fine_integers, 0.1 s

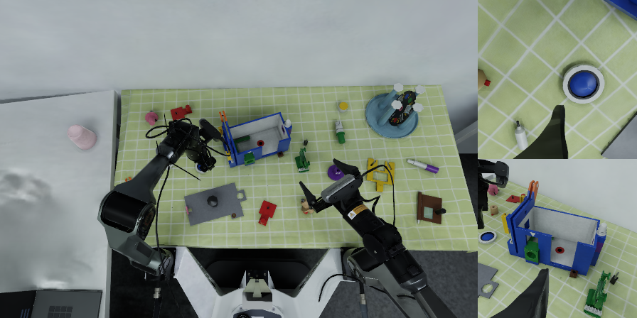R 215 -173 236, 80 46 -40, 53 -84 8, 100. L 317 174 92, 2 -3 -100, -71 -70 1, 73. Camera -4 -1 999, 33 5 -94, 0 -100 -6
21528,-17278,23648,-23297,-7378,-15708,10040,31664,17425,9209,28785,-12047,425,7345

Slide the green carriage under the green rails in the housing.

21516,-17276,23646,-23296,-7377,-15704,10040,31542,18142,7744,28983,-11840,86,7391
